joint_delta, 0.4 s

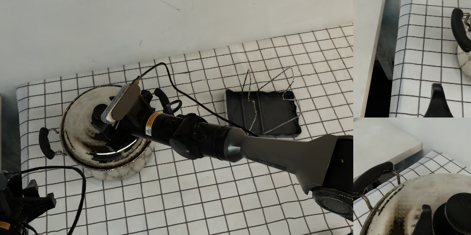R joints 51 113 -79 8 -6 -8, 378 140 202, 59 69 -41, 76 -66 -1, 62. L joints 7 43 -35 -5 38 5, 238 314 225, 72 4 -69, 7 -100 1, 41. Camera 17 67 835, 44 -10 -89, -22 -98 0

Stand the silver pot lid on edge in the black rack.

R500525470507511493501 L500500500500500500501
